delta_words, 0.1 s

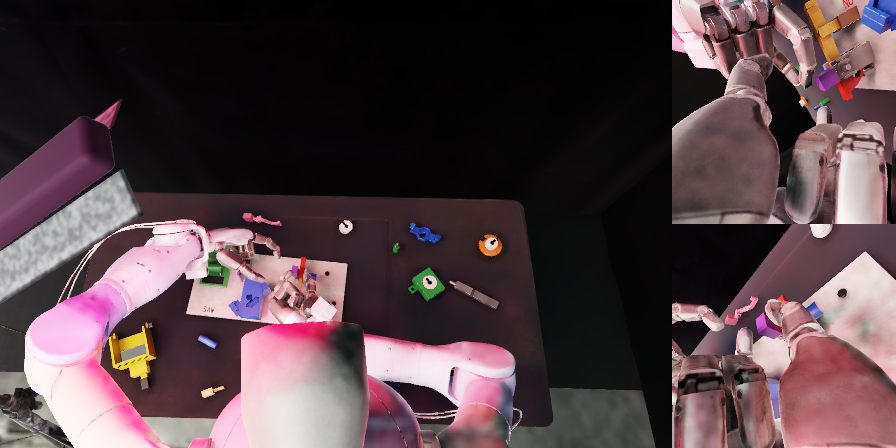R -97 1087 349, 10 15 98, 99 3 -10, 27, tips -51 -71 199, -47 -105 199, -28 -74 101, -8 -76 93, 11 -84 84. L -171 1068 360, 65 56 -52, 34 40 85, 66, tips -56 58 198, -55 137 198, -28 79 96, -7 80 91, 12 87 82. Camera 1201, 0 91 41, 100 0 0

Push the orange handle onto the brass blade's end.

R right 43 up 11 away 13 cw 2 tipright 1 open 3t500500500i500500500 L left 12 up 4 near 17 tipaway 11 cw 10 tipleft 9 close 8t502504500i501497500
